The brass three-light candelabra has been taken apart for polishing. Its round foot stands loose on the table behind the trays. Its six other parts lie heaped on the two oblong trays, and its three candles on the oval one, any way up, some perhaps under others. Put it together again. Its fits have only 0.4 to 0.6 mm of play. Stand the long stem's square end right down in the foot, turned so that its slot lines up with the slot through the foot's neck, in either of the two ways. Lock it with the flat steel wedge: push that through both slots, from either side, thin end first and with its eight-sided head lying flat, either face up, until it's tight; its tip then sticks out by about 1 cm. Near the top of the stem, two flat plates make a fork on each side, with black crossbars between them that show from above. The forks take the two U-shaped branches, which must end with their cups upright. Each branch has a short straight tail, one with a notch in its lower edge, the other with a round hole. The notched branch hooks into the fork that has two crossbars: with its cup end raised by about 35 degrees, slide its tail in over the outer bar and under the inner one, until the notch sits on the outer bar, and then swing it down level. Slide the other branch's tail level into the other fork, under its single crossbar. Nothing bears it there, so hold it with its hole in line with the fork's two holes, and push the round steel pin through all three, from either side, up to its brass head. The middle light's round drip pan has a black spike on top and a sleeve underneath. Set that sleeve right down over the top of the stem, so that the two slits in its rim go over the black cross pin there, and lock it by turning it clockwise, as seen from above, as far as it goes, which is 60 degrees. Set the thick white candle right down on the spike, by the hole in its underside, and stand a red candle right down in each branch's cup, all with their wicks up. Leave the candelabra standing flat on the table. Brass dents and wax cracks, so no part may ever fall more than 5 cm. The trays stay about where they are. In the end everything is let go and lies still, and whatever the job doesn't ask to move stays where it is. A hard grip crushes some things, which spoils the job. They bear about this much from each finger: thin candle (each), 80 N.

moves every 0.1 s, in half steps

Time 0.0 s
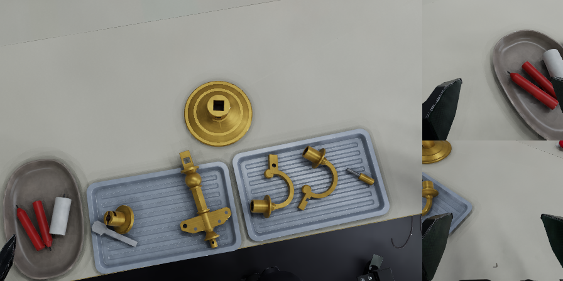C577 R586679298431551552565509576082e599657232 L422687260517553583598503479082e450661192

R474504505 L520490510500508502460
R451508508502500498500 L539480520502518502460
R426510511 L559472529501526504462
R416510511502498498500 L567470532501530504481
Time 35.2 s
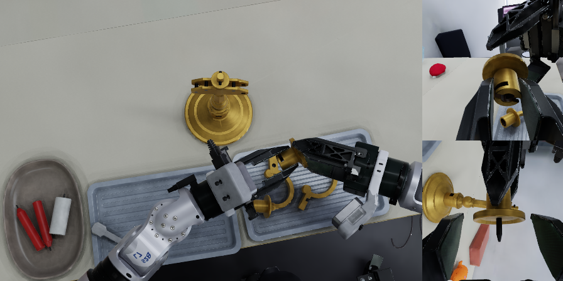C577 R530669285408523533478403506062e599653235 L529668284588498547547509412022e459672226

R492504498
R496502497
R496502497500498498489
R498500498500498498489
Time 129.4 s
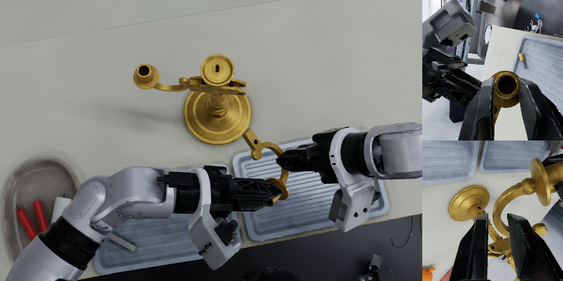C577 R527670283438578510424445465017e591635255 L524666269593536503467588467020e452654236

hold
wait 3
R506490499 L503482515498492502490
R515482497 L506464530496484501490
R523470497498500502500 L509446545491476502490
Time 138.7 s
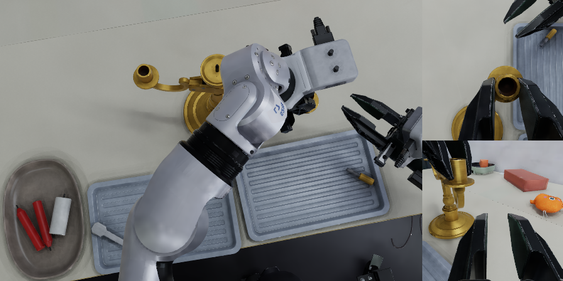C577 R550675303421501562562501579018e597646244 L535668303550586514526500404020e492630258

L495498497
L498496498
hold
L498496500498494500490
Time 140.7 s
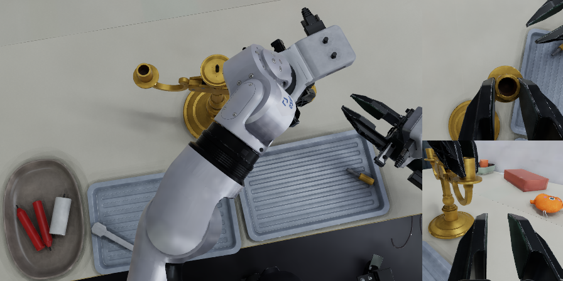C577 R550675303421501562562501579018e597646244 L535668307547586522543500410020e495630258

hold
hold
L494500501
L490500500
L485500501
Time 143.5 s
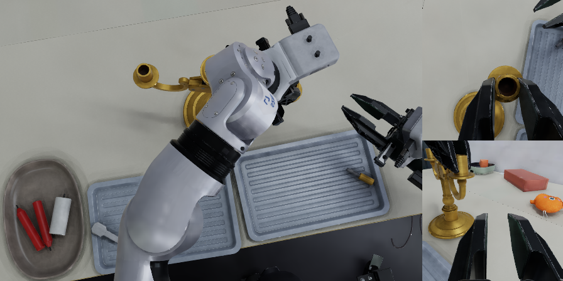C577 R550675303421501562562501579018e597645244 L530668307546586522543500410020e491630258

hold
R503506496495500493500
R506510491491498486500
R510518482485496474500
R511522478480494469500
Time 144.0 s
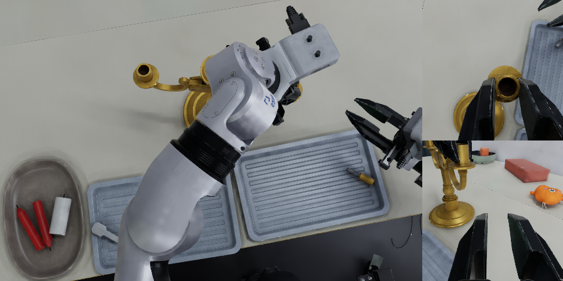C577 R552676302421512561561499579018e598641243 L530668307546586522543500410020e491630258

R512526474477492465500
R512530472475492464500
R512532470475492462500
R515532468475494462500
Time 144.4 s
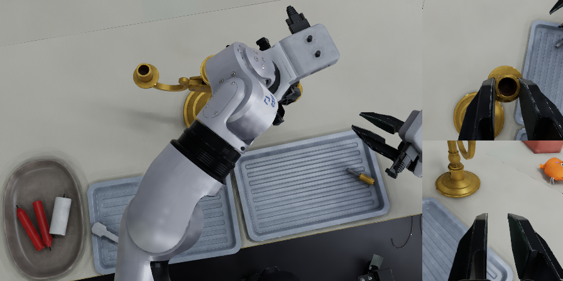C577 R554679298423534555557497582018e599633241 L530668307546586522543500410020e491630258

R515530468473494462500
R516528471475494462500
R516528473475494462500
R518528471475492462500
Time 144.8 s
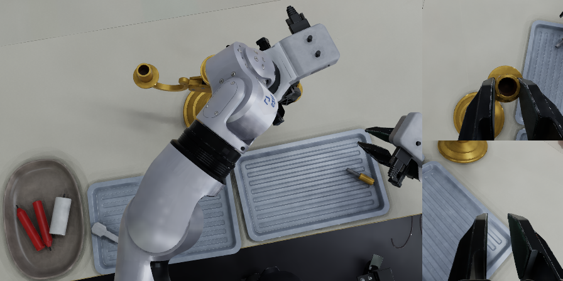C577 R558684292434560544553496585018e598627238 L530668307546586522543500410020e491630258

R518526471474492460500
R520526471476494460500
R521526470476494460500
R523526470476494460500
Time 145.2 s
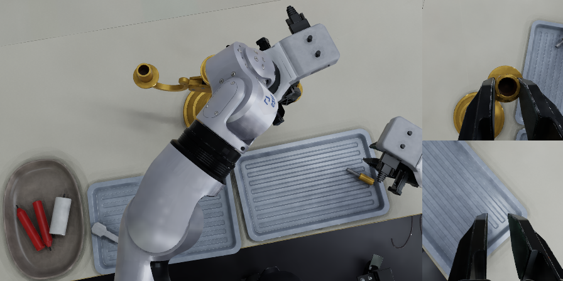C577 R560688287446577533549497587018e598625238 L530668307546586522543500410020e491630258

R522524472476494460500
R520522473477494463500
R516516481483496472500
R515512485488496477500
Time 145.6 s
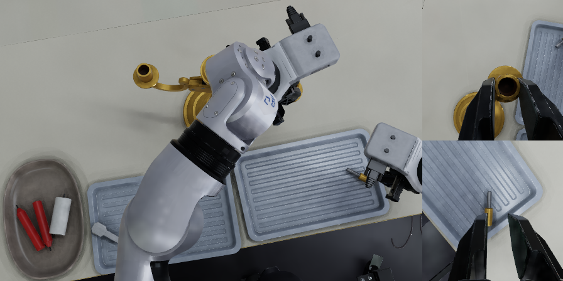C577 R564691282463591519545499589018e598627240 L530668307546586522543500410020e491630258

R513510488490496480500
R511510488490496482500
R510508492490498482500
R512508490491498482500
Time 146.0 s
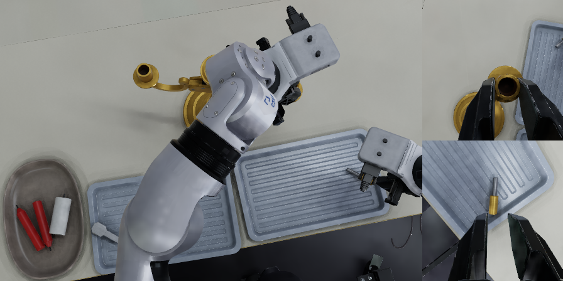C577 R565693280473596512543501590018e597629242 L530668307546586522543500410020e491630258

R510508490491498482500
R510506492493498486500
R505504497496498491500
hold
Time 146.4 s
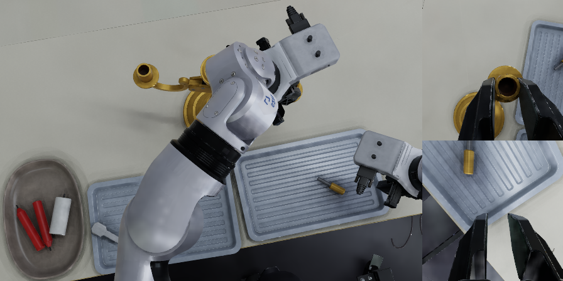C577 R567694278480598508542501591018e597630244 L530668307546586522543500410020e491630258

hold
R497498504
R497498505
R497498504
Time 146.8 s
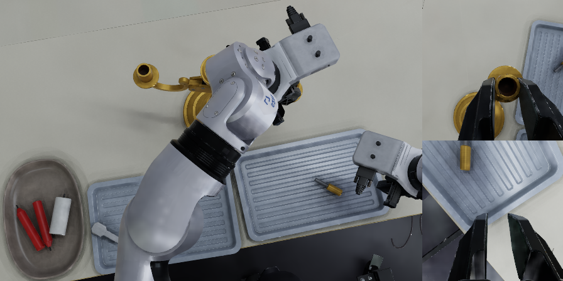C577 R566694279481598508541501591018e597631245 L530668307546586522543500410020e491630258

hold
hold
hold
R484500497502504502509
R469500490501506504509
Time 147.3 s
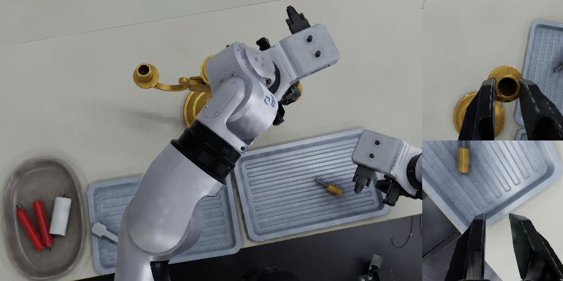C577 R565694279481598509542500591023e597631245 L530668307546586522543500410020e491630258

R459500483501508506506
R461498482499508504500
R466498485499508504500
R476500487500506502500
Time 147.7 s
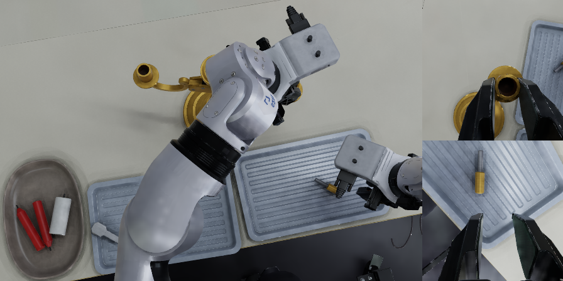C577 R559694277479597511546500589026e596633247 L530668307546586522543500410020e491630258

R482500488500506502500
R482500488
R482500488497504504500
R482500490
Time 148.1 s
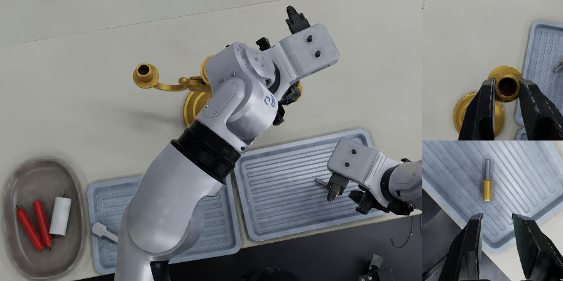C577 R557694276478597512548500588026e596634248 L530668307546586522543500410020e491630258

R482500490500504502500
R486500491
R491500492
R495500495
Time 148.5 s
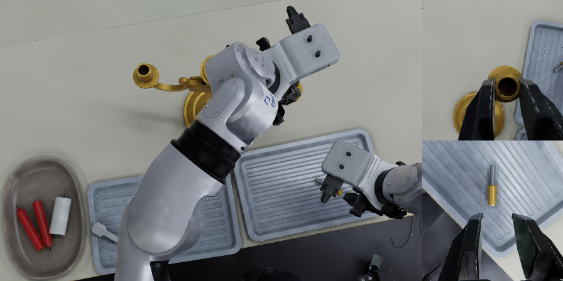C577 R554694275478597513549500587026e595635249 L530668307546586522543500410020e491630258

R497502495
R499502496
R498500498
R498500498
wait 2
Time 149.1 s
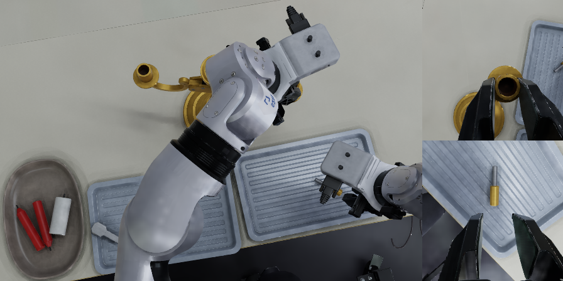C577 R554694275478597512549500587026e595635249 L530668307546586522543500410020e491630258

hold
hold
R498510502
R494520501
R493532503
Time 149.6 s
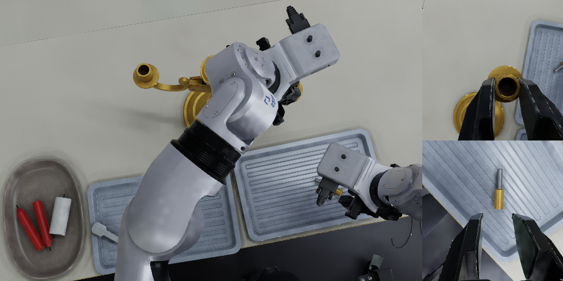C577 R553696274477597511549502587026e595636250 L530668307546586522543500410020e491630258

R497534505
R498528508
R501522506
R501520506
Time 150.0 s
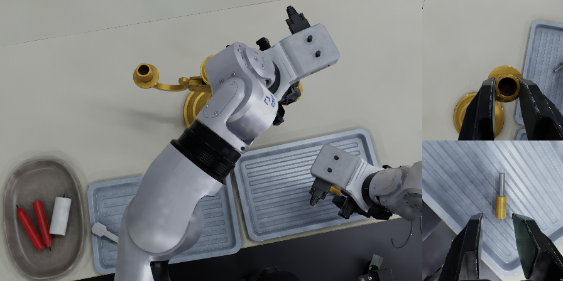C577 R552700274477597511549502587026e594640251 L530668307546586522543500410020e491630258

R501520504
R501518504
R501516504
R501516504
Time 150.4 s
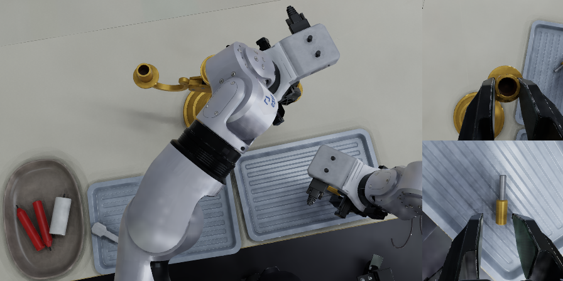C577 R551702275477597511549501587026e593641252 L530668307546586522543500410020e491630258

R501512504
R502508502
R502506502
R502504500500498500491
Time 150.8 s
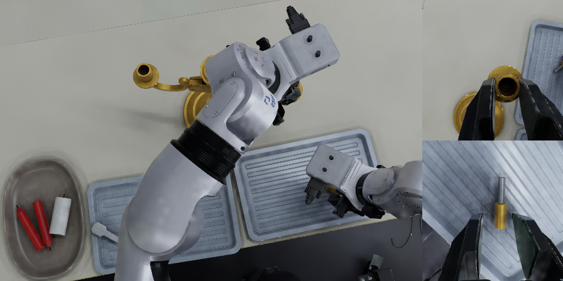C577 R551704275477597512549501587026e593642252 L530668307546586522543500410020e491630258

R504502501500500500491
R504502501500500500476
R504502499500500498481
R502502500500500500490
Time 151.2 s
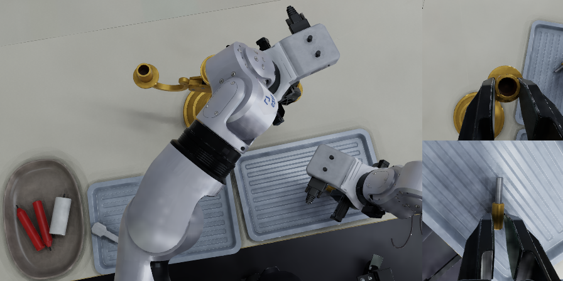C577 R551704276477597512549501587010e593642252 L530668307546586522543500410020e491630258

R502502498500500500490
R502502498500500500490
hold
hold
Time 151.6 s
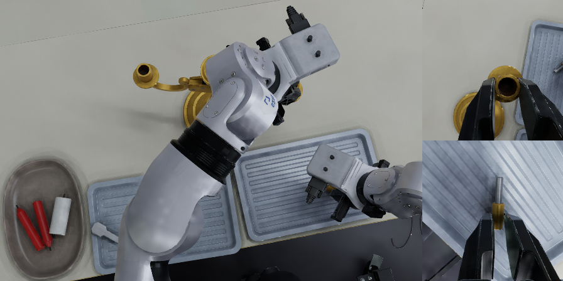C577 R551704276476596512549501587010e593642252 L530668307546586522543500410020e491630258

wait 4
R502488498
R502474498
R500454500497500504490
R493438505498498510490
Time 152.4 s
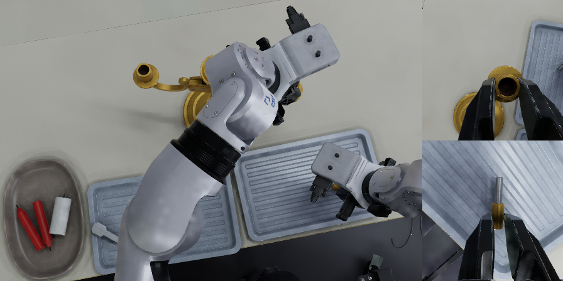C577 R553700276478597512549501587010e594639251 L530668307546586522543500410020e491630258

R494442509494498521490
R493450513490496529490
R493462523488496536490
R492470529490498541490
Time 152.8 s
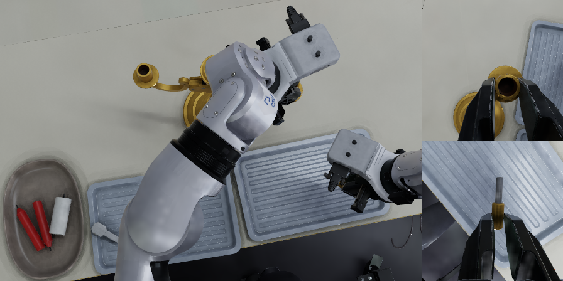C577 R552693277462593503547517587010e596635248 L530668307546586522543500410020e491630258

R490476529487500544490
R488476528487500544490
R486476528487502544490
R485476525487504544490
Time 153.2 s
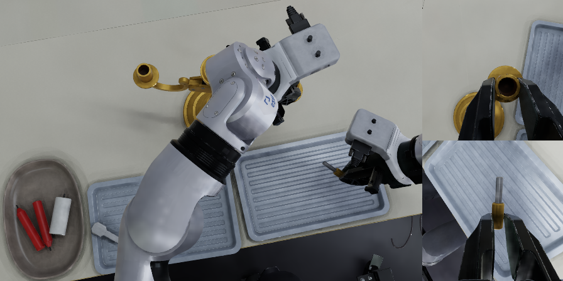C577 R551690280440580494541537583010e596636247 L530668307546586522543500410020e491630258

R481476523485506544490
R479474522485506542490
R477474522483508541490
R475474521483512543490
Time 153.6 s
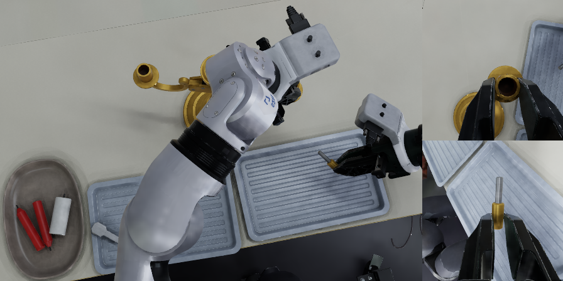C577 R548688283424564489534554577010e595640249 L530668307546586522543500410020e491630258

R474472519481514545490
R471470521483514543490
R469468522483516543490
R467468522483516543490
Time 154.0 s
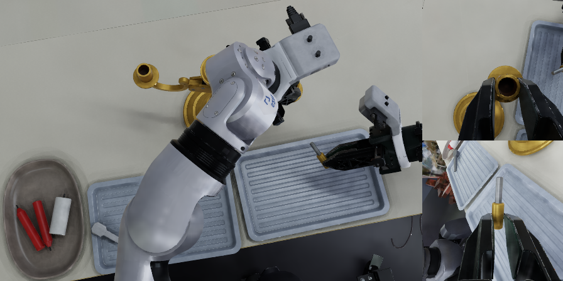C577 R543686284410543489526571566010e593645251 L530668307546586522543500410020e491630258

R465468519481518543490
R463468521483520543490
R461466521481522543490
R459466520481522541490
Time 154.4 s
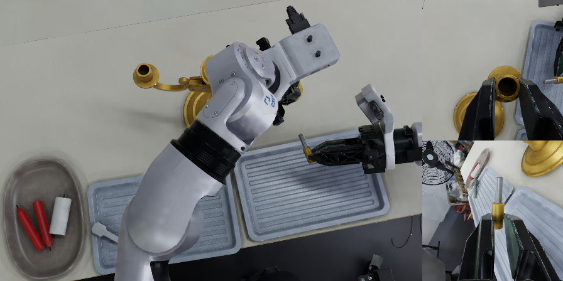C577 R537684286402521495515583553010e591651252 L530668307546586522543500410020e491630258

R459466520481524541490
R459466520481524541490
R455464521482526539490
R453462521482526539490e486554479
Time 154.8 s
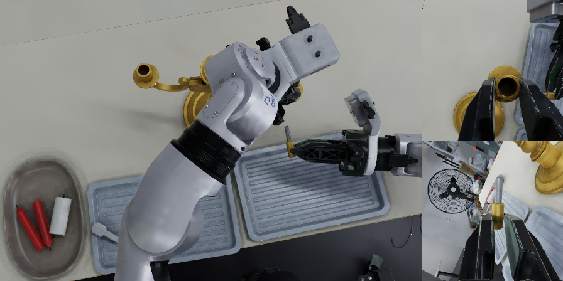C577 R530682288400502508504592540010e590657250 L530668307546586522543500410020e491630258

R451462519482526539490e483560472
R453458519484528540490
R454454523486528536490
R451458519483528535490
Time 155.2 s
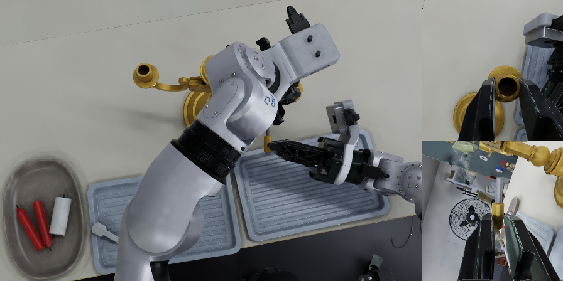C577 R521679289404485524492596527010e586667244 L530668307546586522543500410020e491630258

R452462517483528533490e459564461
R458464514486526528490
R468466516491522523490
R476470516494516517490
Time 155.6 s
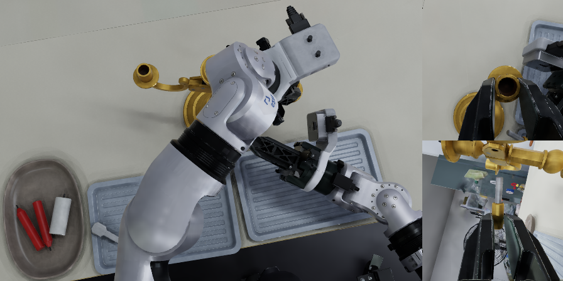C577 R514677291412476540482596519010e580676238 L530668307546586522543500410020e491630258

R481476514495512515490
R483478513495510513490e462526486
R485480511495508513490e459526483
R489482512498506510490
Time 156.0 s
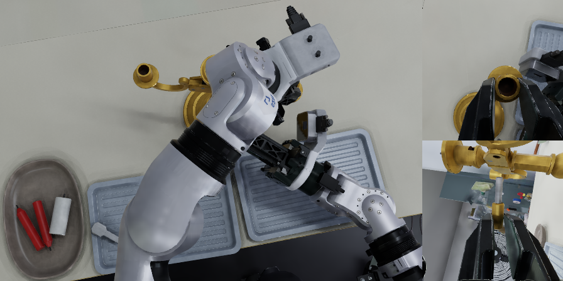C577 R511675293416471547476596516010e574680236 L530668307546586522543500410020e491630258

R495486515499504506490
R493488513
R494486509
R495486503e484506501
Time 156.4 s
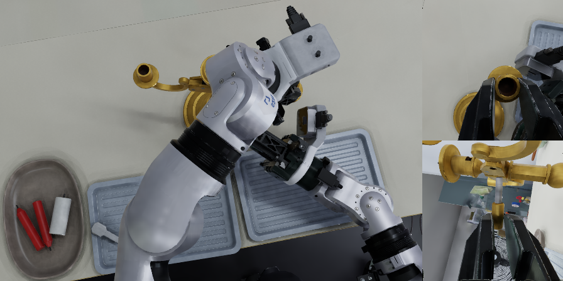C577 R511675295417472549477596515010e572681236 L530668307546586522543500410020e491630258

R494484499503498507490e484506499
R496484499
R496490499
R496488497
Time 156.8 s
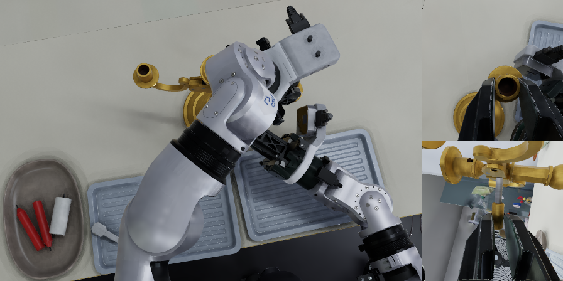C577 R511675296417471548476596516010e570681236 L530668307546586522543500410020e491630258

R495488497
R495488497
R496490497
R498494498
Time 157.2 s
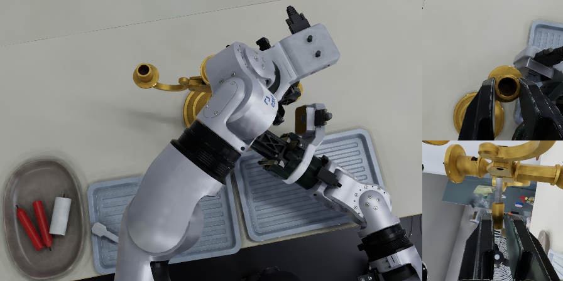C577 R511674295417470548475595516010e570681236 L530668307546586522543500410020e491630258

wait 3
R501498504
R502496509500498502490
R503498513
R505504513e482504507
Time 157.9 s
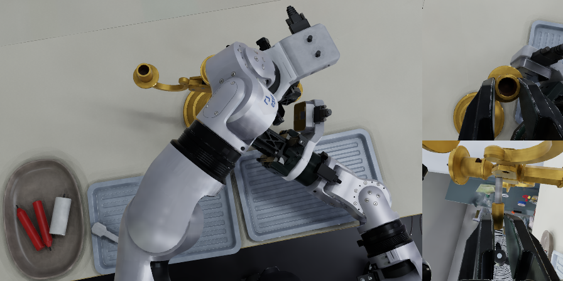C577 R510672296417468546473595517010e570681238 L530668307546586522543500410020e491630258

R506504511e477506501
R506506511
R506508509499502494490
R503508505
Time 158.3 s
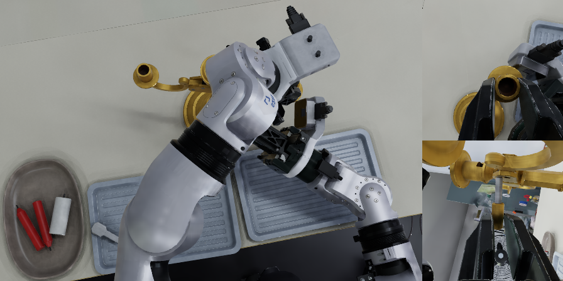C577 R511672297417468546472595516010e567682238 L530668307546586522543500410020e491630258

R501508504e482506498
R499506504e478506498
R501508506
R501510504
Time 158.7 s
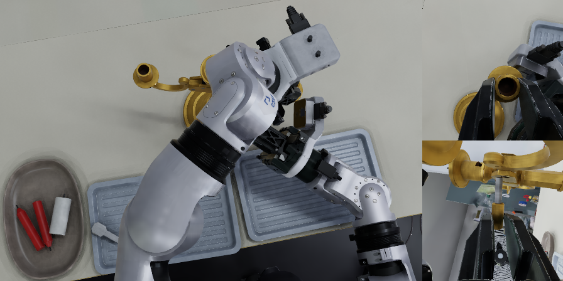C577 R510672297417468546472595516010e564683237 L530668307546586522543500410020e491630258

R499508506
R499506506
R499506506498500500490e485502505
R499504506498498500490e482500507
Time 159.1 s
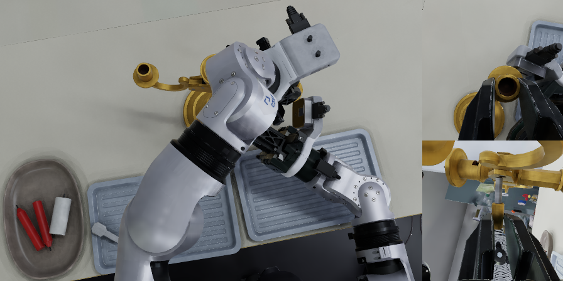C577 R510673297417468545472595516010e564682238 L530668307546586522543500410020e491630258

R505504507494492499490
R509502506490486498490
R511500506486482499490
R513498505484480501490
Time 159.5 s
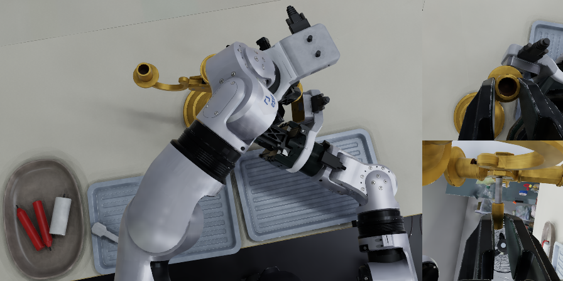C577 R510672297412470538472595508010e564681241 L530668307546586522543500410020e491630258

R511500506488488500490
R509502506492496500490e492496511
R505502505e487502501
R505502507
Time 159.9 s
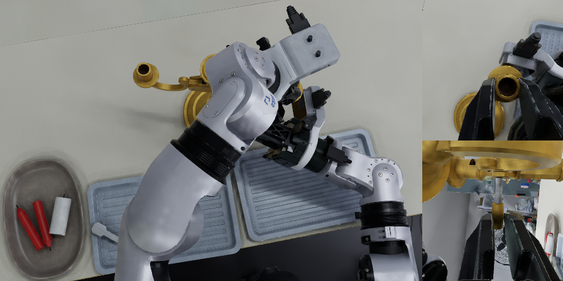C577 R511672297411471535470595503010e563680244 L530668307546586522543500410020e491630258

R505502507
R503502507
R503502507
R503502507
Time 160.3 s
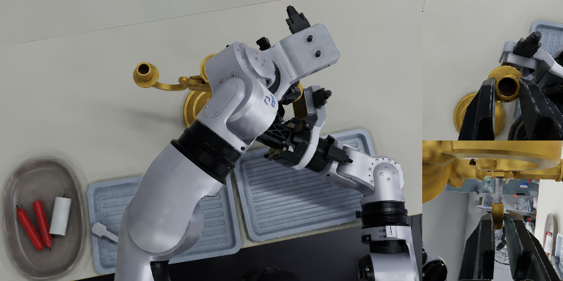C577 R511672297411472535471596503010e563680244 L530668307546586522543500410020e491630258

R501502504
R501502504
R501500504
R502502498
R502502492498506500490
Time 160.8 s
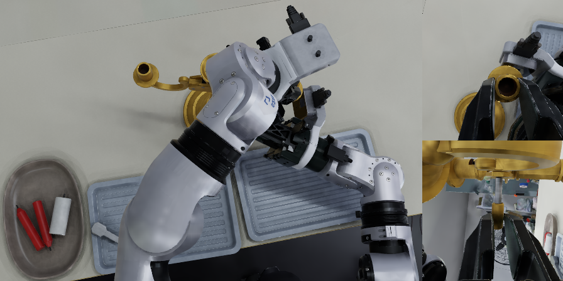C577 R511673297411472536472596503010e563680243 L530668307546586522543500410020e491630258

R501500486496508499490
R501496486496504501490
R499490487e480508490
R496492489e480504496
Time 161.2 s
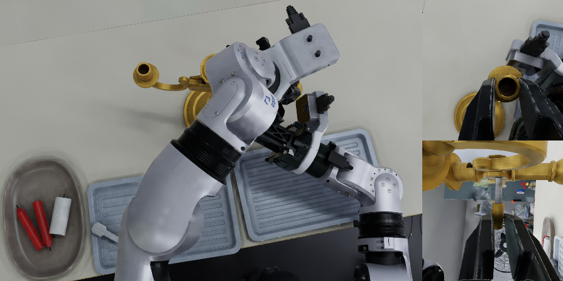C577 R512673297413474541472596502010e562682240 L530668307546586522543500410020e491630258

R496494489
R497500487
R494498489
R494498489
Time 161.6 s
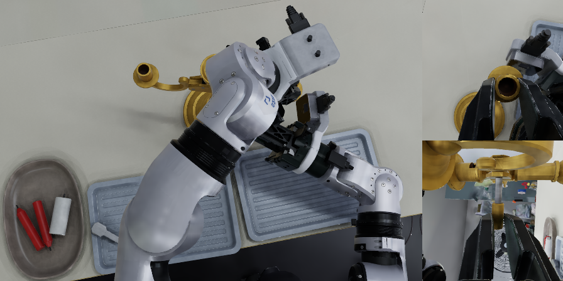C577 R512673297412474541472596502010e560682240 L530668307546586522543500410020e491630258

R494500491
R495498493
R499500496
hold
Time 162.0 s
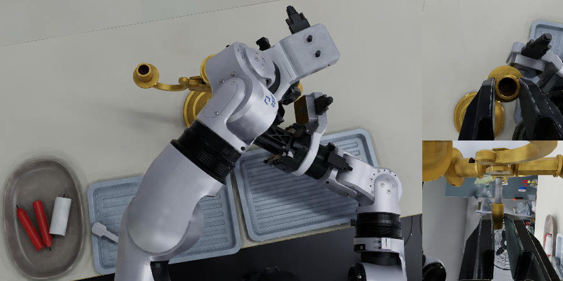C577 R511672296412473539472596502010e560682240 L530668307546586522543500410020e491630258

hold
hold
hold
R500500502504504501490
R500502502506508499490
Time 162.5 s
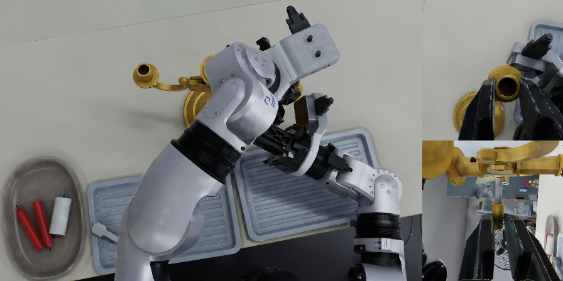C577 R511672296412472540471596503010e560682240 L530668307546586522543500410020e491630258

R497504505511514498490
R497502505515516499490
R497502505515514499490
R497502504513512497490
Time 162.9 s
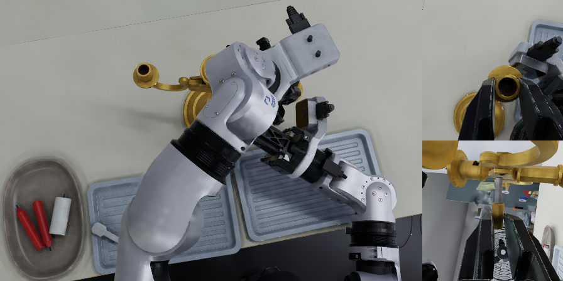C577 R511673296416470545472595512010e559683237 L530668307546586522543500410020e491630258

R497502505507506497490
R498500508
R498500508
R499500506
